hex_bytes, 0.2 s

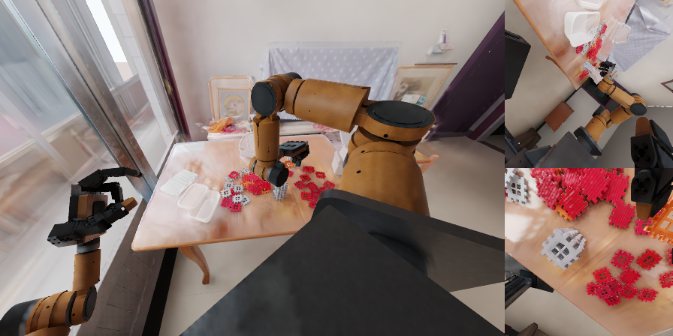R 206 590 691, 10 99 -11, -98 8 -19, 50, tips -93 -73 150, -112 -134 149, -79 -142 150, -38 -90 42, -19 -109 34. L -334 357 302, 97 -2 26, -26 -10 96, 69, tips -93 70 152, -117 143 154, -92 160 151, -37 91 42, -18 109 35. Base. Head -38 42. Camera 686, 0 66 75, 100 0 0

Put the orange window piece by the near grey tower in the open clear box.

7F17E7799800800800AD18008008008008008008008008008008008008008008008008008008008008008CA800800800800800800800800800800800800800800800800800800800800
